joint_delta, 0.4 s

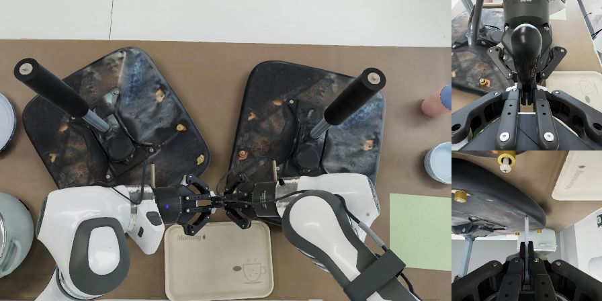R joints 8 2 22 -130 77 131 62, 435 25 163, -5 83 -55, -100 -6 0, 5. L joints -46 -10 11 -136 -71 137 107, 435 23 200, 6 -80 -59, -100 -7 -1, 15. Camera 450 15 874, 15 -1 -99, 1 -100 1

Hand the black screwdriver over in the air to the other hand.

R500499502499501501500541 L500500500501501500498485
